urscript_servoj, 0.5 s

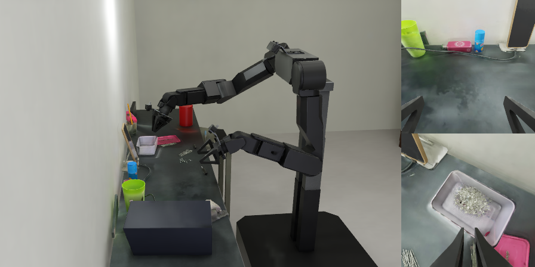R joints -53 25 50 -62 -50 2 60, 633 -172 108, 48 23 -85, 46 -89 2, 13. L joints -2 -5 1 113 4 1 -43, 438 234 128, 92 2 -39, 1 -100 -2, 99. Camera 586 1792 799, -9 -94 -34, -100 9 0
servoj([-0.9238, 0.4333, 0.8725, -1.0816, -0.8693, 0.0309, 1.0392]) # right
rq_move(221) # right
servoj([-0.0384, -0.0903, 0.0208, 1.9695, 0.0741, 0.0095, -0.7586]) # left
rq_move(2) # left

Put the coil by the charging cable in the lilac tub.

servoj([-0.8710, 0.5213, 0.8325, -1.2759, -0.8944, -0.0292, 1.0922]) # right
rq_move(219) # right
servoj([-0.0435, -0.0941, 0.0246, 1.9670, 0.0792, 0.0074, -0.7511]) # left
